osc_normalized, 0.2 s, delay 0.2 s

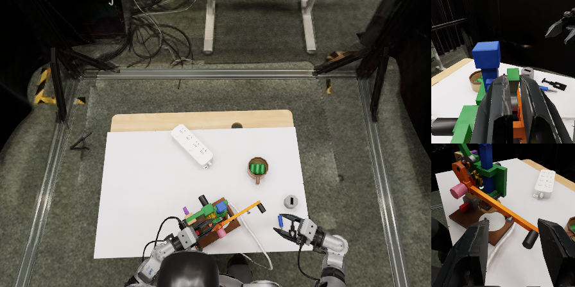R 197 -240 219, 44 86 -24, 89 -46 0, 42. L 198 -30 244, 51 -86 -5, -86 -50 -8, 9. Camera 65 -42 1196, 38 0 -92, -3 -100 -1

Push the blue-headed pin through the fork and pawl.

[0.000, 0.000, 0.000, 0.000, 0.000, 0.000, -0.08, -0.004, -0.008, 0.009, 0.007, 0.016, -0.006, 1.00]
